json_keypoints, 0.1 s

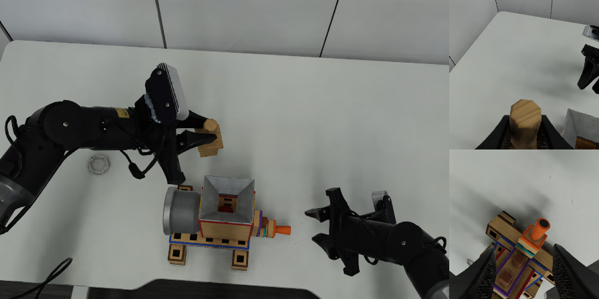R 245 -165 133, 32 48 -82, -80 -33 -51, 44. L 322 42 335, 32 -76 -56, -94 -34 -7, 20. Camera 28 -14 943, 40 4 -92, 9 -100 0
{"right": {"points": [207.2, -223.3, 231.2, 270.9, -154.9, 149.5, 219.9, -176.0, 117.1]}, "left": {"points": [283.8, 134.1, 402.2, 303.3, 35.5, 333.7, 340.9, 49.1, 336.5]}}

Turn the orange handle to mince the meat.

{"right": {"points": [209.2, -218.5, 219.6, 269.8, -151.7, 134.3, 214.7, -166.0, 107.3]}, "left": {"points": [265.4, 122.3, 402.5, 277.4, 20.7, 339.0, 297.0, 24.5, 339.7]}}
